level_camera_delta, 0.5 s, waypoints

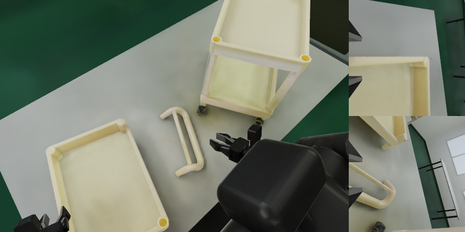R 164 803 363, -74 34 58, 67 27 70, 38. L -395 805 92, -34 60 72, 90 0 43, 50. Camera 980, 0 86 51, 100 0 0

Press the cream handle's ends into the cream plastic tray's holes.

R473535489469508508499 L488510534498498499499
